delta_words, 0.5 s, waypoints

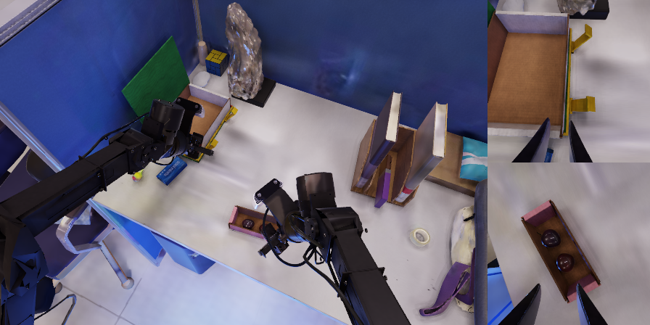R 67 669 233, -38 88 30, 74 9 67, 37. L -129 659 466, 28 72 63, 91 0 -41, 21. Camera 747, 0 86 51, 100 0 0

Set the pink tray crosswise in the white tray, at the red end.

R up 10 near 6 tipaway 8 ccw 22 tipleft 4 open 1 L right 0 open 1
